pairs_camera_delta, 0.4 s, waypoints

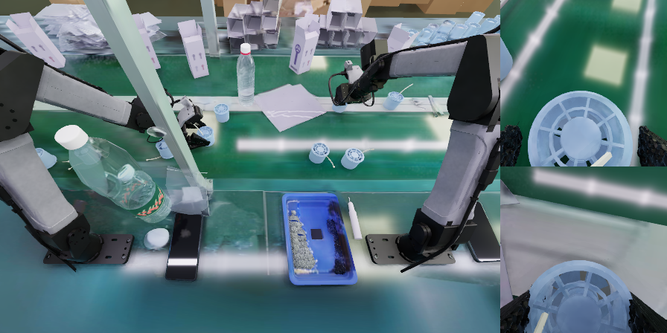R 350 -250 758, -9 5 99, 98 -15 10, 50. L -156 -109 675, 78 13 61, 28 81 -52, 79. Camera 556, 0 -52 -85

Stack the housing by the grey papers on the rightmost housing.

R: position x=+1 y=+8 z=-12 rotation rx=-2.5 ry=+0.0 rz=+0.0 grip=-42 | L: position x=-5 y=+4 z=-8 rotation rx=-2.0 ry=-0.7 rz=+0.5 grip=+1
